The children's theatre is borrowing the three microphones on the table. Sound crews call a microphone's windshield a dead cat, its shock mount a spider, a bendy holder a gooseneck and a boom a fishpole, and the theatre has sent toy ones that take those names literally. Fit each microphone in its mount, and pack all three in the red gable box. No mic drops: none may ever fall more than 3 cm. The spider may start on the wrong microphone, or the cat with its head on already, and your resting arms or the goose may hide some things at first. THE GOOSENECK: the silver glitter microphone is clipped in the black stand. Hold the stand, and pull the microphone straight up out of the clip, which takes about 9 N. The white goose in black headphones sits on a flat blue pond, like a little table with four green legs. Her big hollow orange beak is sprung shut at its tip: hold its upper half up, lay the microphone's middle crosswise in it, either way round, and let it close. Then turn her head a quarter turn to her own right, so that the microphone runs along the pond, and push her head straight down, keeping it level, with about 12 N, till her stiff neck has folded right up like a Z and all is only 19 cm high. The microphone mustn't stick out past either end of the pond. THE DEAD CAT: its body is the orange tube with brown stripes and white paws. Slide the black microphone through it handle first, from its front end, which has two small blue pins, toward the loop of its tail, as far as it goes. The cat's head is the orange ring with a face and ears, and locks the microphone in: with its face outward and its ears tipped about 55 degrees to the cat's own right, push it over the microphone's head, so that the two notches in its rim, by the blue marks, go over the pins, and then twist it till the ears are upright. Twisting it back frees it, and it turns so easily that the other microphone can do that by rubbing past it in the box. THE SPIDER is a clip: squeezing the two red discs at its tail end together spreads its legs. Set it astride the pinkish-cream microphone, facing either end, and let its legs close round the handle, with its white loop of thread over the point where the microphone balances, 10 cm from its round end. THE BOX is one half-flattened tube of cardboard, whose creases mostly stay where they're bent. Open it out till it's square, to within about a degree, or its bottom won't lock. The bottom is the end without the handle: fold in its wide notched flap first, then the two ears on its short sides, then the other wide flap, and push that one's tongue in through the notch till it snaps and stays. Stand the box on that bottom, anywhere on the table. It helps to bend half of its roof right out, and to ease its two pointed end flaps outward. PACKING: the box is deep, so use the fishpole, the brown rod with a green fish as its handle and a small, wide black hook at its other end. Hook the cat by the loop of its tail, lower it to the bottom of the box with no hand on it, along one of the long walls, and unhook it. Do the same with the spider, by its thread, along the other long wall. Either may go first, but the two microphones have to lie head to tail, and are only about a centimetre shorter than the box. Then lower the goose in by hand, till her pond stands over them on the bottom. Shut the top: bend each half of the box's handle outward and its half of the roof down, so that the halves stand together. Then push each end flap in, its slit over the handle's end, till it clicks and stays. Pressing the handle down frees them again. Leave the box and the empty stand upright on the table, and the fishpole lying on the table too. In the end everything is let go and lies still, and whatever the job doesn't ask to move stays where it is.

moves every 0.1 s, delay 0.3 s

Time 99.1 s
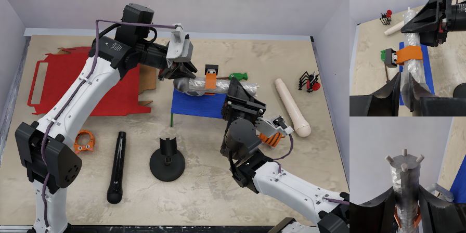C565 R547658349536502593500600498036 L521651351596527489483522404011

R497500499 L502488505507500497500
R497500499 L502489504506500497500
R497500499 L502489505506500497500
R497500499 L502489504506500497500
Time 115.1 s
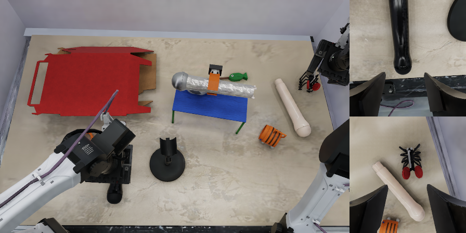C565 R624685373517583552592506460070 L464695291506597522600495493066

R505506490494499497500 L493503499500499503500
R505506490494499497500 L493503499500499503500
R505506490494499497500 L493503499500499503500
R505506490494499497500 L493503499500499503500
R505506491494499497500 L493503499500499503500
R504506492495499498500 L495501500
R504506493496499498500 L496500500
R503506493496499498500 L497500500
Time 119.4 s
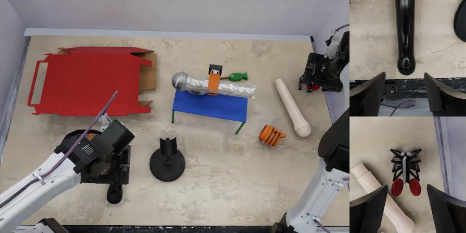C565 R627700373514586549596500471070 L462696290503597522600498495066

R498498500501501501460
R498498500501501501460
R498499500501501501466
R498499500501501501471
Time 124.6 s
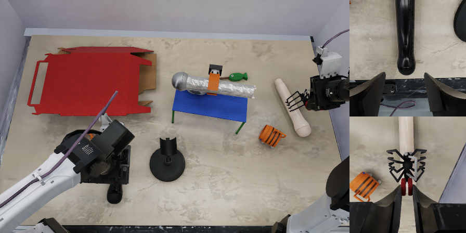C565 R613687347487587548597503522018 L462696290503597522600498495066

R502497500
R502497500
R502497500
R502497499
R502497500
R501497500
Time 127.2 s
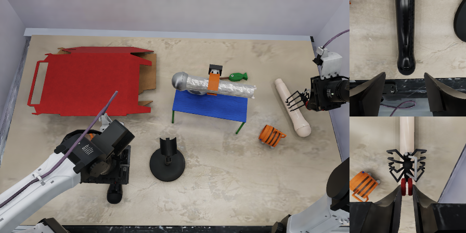C565 R613688347484585550597503525018 L462696290503597522600498495066

R501520503502502501490
R500520502
R500518501
R500520500499503501490
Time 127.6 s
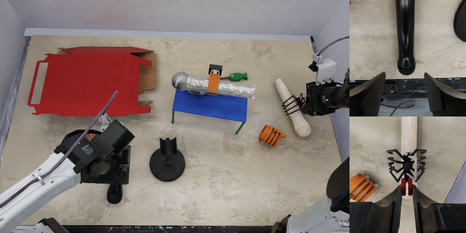C565 R613693347484585551597503526018 L462696290503597522600498495066

R499519499498503502490
R499520499498503502490
R499522498497502502490
R498522497497502502490
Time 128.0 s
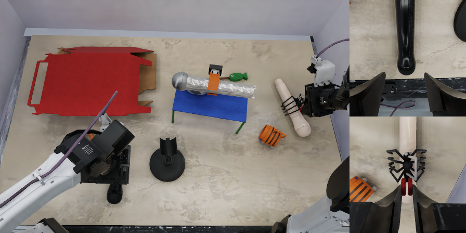C565 R613695347484584552597502526018 L462696290503597522600498495066

R498520497497502502490
R498520496497502502490
R498520496496502502490
R498519496497502502490
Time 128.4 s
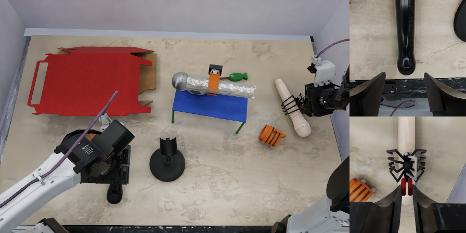C565 R613696348484583553597502525018 L462696290503597522600498495066

R498518497497502502490
R499515496497502501540
R500512496497501500540
R500512496497501500540
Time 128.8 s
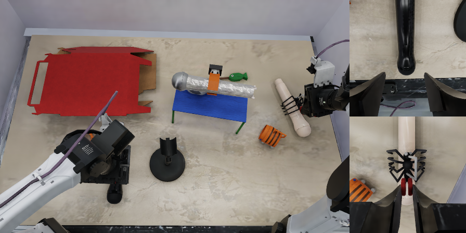C565 R613696348485583553597502525018 L462696290503597522600498495066

R500512496497501500507
R500512496497502500500
R500512496497502500500
R500512496497501500500
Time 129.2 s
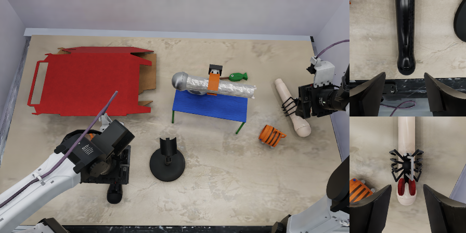C565 R613696348485583553597502525059 L462696290503597522600498495066

R500512496497501500500
R500512496497501500500
R500512496497501500500
R500512496497501500500
R500512496497501500500
R500512496497502500500
R500512496497502500500
R500511497497501500500
R501510497497501500500
R501510498497501500500
R501509498497501500500
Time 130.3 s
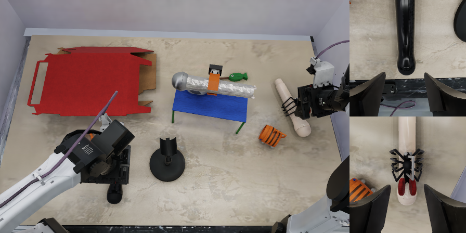C565 R613697348484584553597502525060 L462696290503597522600498495066

R501510498497501500500
R501509498497501500500
R501509498497501500500
R501509498497501500500
R501510498497501500500
R501510498497501500500
R501509498
R501507498
R501506498
R501506498
R501506498
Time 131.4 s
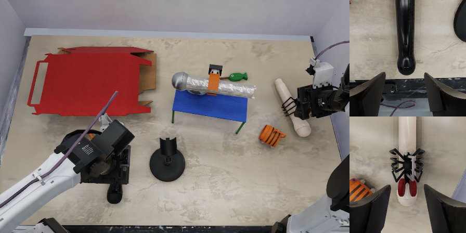C565 R613698347484584552597503525060 L462696290503597522600498495066

R501506498
R500505498
R500504499
R499502499
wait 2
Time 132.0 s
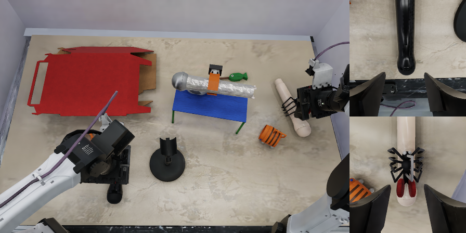C565 R614699347485585551597502525060 L462696291503597522600498495066

hold
R499501499
hold
R499501499500501500460
R499501499500500500460
R499501499500500500460
R499500500500500500478
R499499501501500500481
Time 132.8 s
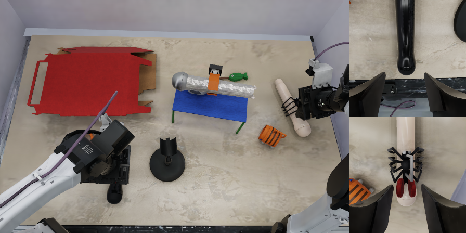C565 R614699347485585551597502525037 L462696291503597522600498495066

R499499501501500500484
R500499501501500500484
R500499501501500500484
R500504500
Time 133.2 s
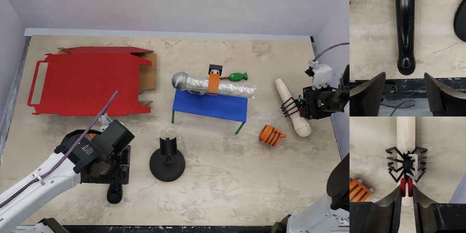C565 R614700347485585550597502524018 L462696291503597522600498495066

R501509498500501500490
R501512497499501500490
R502511498
R502509498
R502511496498501500490
R501514493496501500490
R501514492496501500490
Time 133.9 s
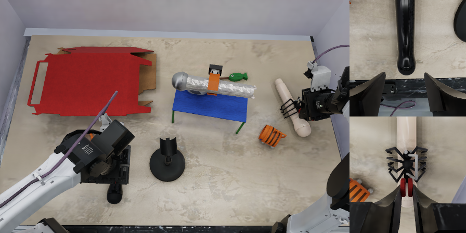C565 R614701346485585550597502524018 L462696291503597522600498495066

R501514492496501500490
R499510493496500501490
R497506493496500502490
R497506493496500502490
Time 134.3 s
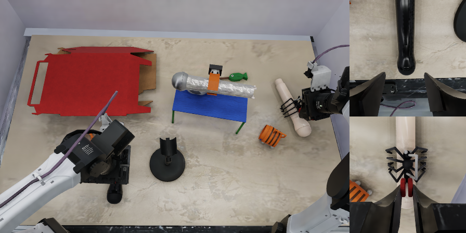C565 R614701347486585551597501524018 L462696291503597522600498495066

R497506493496500502490
R497506493496500502490
R497506493496500502490
R497506493496500502490
R497506493496500502490
R497506493496500502490
R497506493496500501490
R498506494496501501490
R499505494497501501490
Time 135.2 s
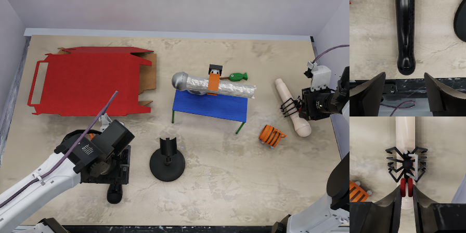C565 R614701347486584552597502524018 L462696291503597522600498495066

R499504496496501501514
R498503497496501501514
R499503497496501501513
R500497502
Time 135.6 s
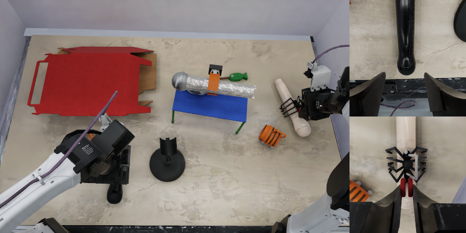C565 R614701347485584551597502525018 L462696291503597522600498495066

R501495503
R501494503
R502493505504500499530
R502491507508499498530
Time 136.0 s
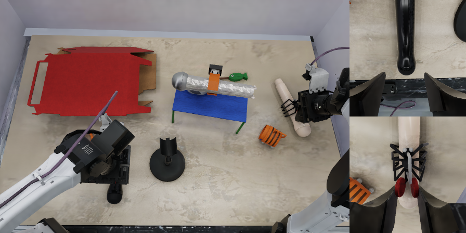C565 R613704345483587547597505524032 L462696291503597522600498495066

R503490508507499498523
R504488510507500497500
R505483514509499496500
R506483514509499496500
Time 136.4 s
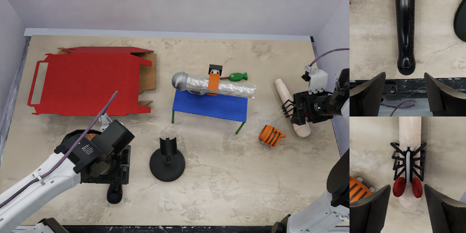C565 R612705343483588545597507524062 L462696291503597522600498495066

R506483514509499496500
R506483514509499496500
R506483514509500496500
R506483514509500496500
R505483514508500497500
R505484513508499497500
R505484513508499497500
R505484513508499497500
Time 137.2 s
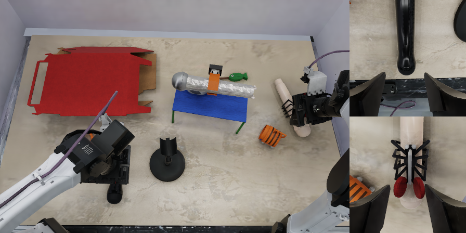C565 R612706343483588545597507524062 L462696291503597522600498495066

R505484513508500497500
R505484513508500497500
R505484513508500497500
R504484512507499497500
R504484511507499497500
R504484511507500497500
R504484511507500497500
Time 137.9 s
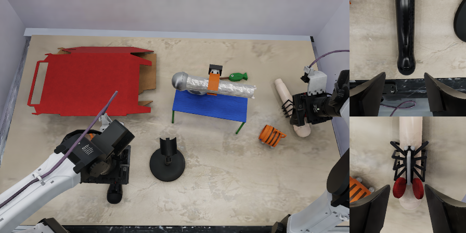C565 R612706344483587545597507524062 L462696291503597522600498495066

R504484511507500497500
R504484511507499497500
R504484511507499497500
R504484511507500497500
R504484511507500497500
R504484511507500497500
R504484511507500497500
R504484511507499497500
R506467507508499497500
R508450502509499497500
R509436498509499498500
R508429495509499498500
R502433491505503501524
R494443486501507505524
R487461484496513508517
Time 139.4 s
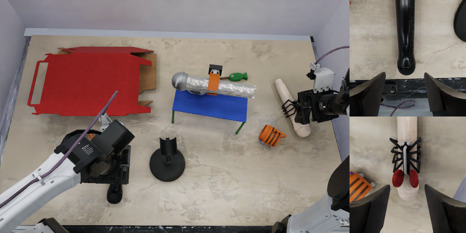C565 R615697343485586548597505523062 L462696291503597522600498495066

R484475484494518510500
R481483485493522511500
R480486489493524511500
R482486491494525510500
